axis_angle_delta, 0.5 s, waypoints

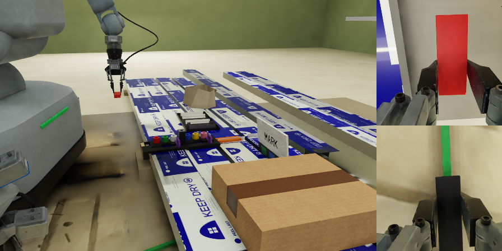R 117 -360 21, 22 12 -97, 49 -87 0, 22. L 68 554 142, 4 -20 -98, -98 -20 0, 28. Camera 379 -722 448, 1 94 -34, 100 -1 0

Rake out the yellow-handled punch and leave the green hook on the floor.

right position: -7.3 -2.1 0.1; rotation: -0.56 0.75 0.35 0.6; gripper: 0.0
left position: 0.0 0.0 0.0; rotation: -0.19 0.92 -0.35 0.1; gripper: 1.5
